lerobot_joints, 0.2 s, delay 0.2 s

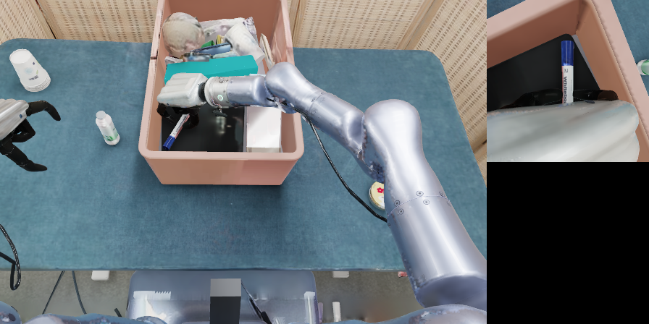R joints 85 -103 42 -31 -18 -28 -81, 472 114 144, -24 10 -97, 38 92 0, 12, tips 3 98 109, -11 115 139, -21 77 98, -34 85 78, -49 82 69. L joints -22 -32 -6 -119 79 53 -7, 341 332 259, 11 -44 -89, 99 -7 15, 90, tips -11 74 138, -1 151 141, 12 80 93, 28 85 80, 45 83 72. Camera 2 7 845, 47 -5 -88, 1 -100 6
{"right_j1.pos": 85.2, "right_j2.pos": -103.3, "right_j3.pos": 42.2, "right_j4.pos": -31.1, "right_j5.pos": -17.6, "right_j6.pos": -28.2, "right_j7.pos": -81.1, "right_grip.pos": 13, "right_thumb_x.pos": 2.8, "right_thumb_y.pos": 98.2, "right_thumb_z.pos": 108.9, "right_index_x.pos": -10.7, "right_index_y.pos": 115.4, "right_index_z.pos": 138.8, "right_middle_x.pos": -20.8, "right_middle_y.pos": 77.4, "right_middle_z.pos": 98.3, "right_ring_x.pos": -33.8, "right_ring_y.pos": 85.0, "right_ring_z.pos": 78.1, "right_little_x.pos": -49.4, "right_little_y.pos": 82.0, "right_little_z.pos": 68.5, "left_j1.pos": -22.1, "left_j2.pos": -31.6, "left_j3.pos": -6.1, "left_j4.pos": -119.2, "left_j5.pos": 78.6, "left_j6.pos": 53.2, "left_j7.pos": -7.3, "left_grip.pos": 93, "left_thumb_x.pos": -10.9, "left_thumb_y.pos": 73.8, "left_thumb_z.pos": 138.1, "left_index_x.pos": -1.2, "left_index_y.pos": 150.5, "left_index_z.pos": 141.2, "left_middle_x.pos": 12.2, "left_middle_y.pos": 80.5, "left_middle_z.pos": 93.2, "left_ring_x.pos": 27.8, "left_ring_y.pos": 85.4, "left_ring_z.pos": 79.8, "left_little_x.pos": 44.5, "left_little_y.pos": 83.1, "left_little_z.pos": 71.7}

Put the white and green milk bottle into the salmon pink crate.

{"right_j1.pos": 85.2, "right_j2.pos": -102.6, "right_j3.pos": 42.1, "right_j4.pos": -31.7, "right_j5.pos": -17.8, "right_j6.pos": -28.4, "right_j7.pos": -80.8, "right_grip.pos": 40, "right_thumb_x.pos": 1.5, "right_thumb_y.pos": 95.9, "right_thumb_z.pos": 115.5, "right_index_x.pos": -10.9, "right_index_y.pos": 125.9, "right_index_z.pos": 141.8, "right_middle_x.pos": -20.8, "right_middle_y.pos": 77.4, "right_middle_z.pos": 98.3, "right_ring_x.pos": -33.8, "right_ring_y.pos": 85.0, "right_ring_z.pos": 78.1, "right_little_x.pos": -49.4, "right_little_y.pos": 82.0, "right_little_z.pos": 68.5, "left_j1.pos": -21.7, "left_j2.pos": -46.7, "left_j3.pos": -7.5, "left_j4.pos": -108.4, "left_j5.pos": 71.4, "left_j6.pos": 54.7, "left_j7.pos": -11.6, "left_grip.pos": 93, "left_thumb_x.pos": -10.9, "left_thumb_y.pos": 74.2, "left_thumb_z.pos": 137.9, "left_index_x.pos": -1.2, "left_index_y.pos": 149.9, "left_index_z.pos": 141.3, "left_middle_x.pos": 12.2, "left_middle_y.pos": 80.5, "left_middle_z.pos": 93.2, "left_ring_x.pos": 27.8, "left_ring_y.pos": 85.4, "left_ring_z.pos": 79.8, "left_little_x.pos": 44.5, "left_little_y.pos": 83.1, "left_little_z.pos": 71.7}
